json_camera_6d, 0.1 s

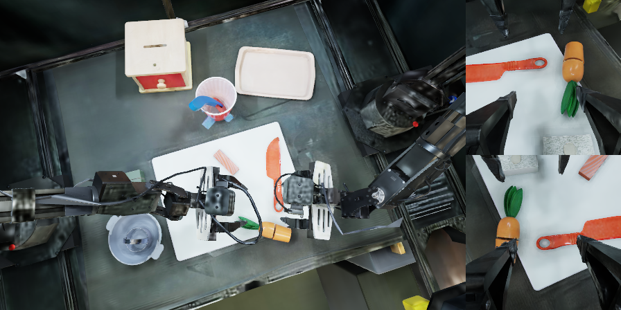R 119 107 611, -58 17 80, 10 -96 28, 67. L 23 115 620, 83 18 54, -5 97 -24, 67. Camera 723, 0 -20 -98
{"right": {"position": [0.119, 0.107, 0.611], "rotation": [-0.809, -0.241, -0.536, 0.101, -0.955, 0.277], "gripper": 0.067}, "left": {"position": [0.023, 0.115, 0.620], "rotation": [0.563, -0.171, -0.809, -0.050, 0.969, -0.240], "gripper": 0.067}}

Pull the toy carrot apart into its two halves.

{"right": {"position": [0.137, 0.175, 0.612], "rotation": [-0.716, -0.291, -0.635, 0.227, -0.957, 0.182], "gripper": 0.067}, "left": {"position": [0.057, 0.158, 0.618], "rotation": [0.565, -0.038, -0.825, -0.224, 0.954, -0.198], "gripper": 0.067}}
